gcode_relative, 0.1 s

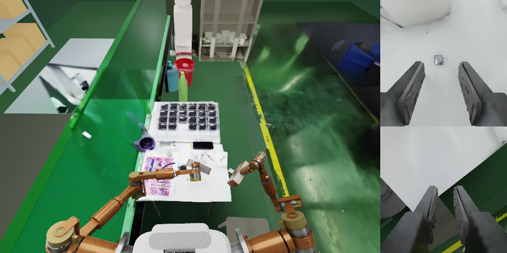R 390 -305 123, 17 20 -96, 76 -65 0, 12. L 502 -121 48, 38 -19 -91, -45 -89 0, 27. Camera -77 -18 1234, 63 -2 -78, -3 -100 1

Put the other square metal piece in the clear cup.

T1 G91 G1 X0.0 Y0.0 Z0.0 A0.0 B0.0 C0.0 S10.6
T2 G91 G1 X6.7 Y0.6 Z-7.5 A0.1 B0.0 C0.1 S27.0
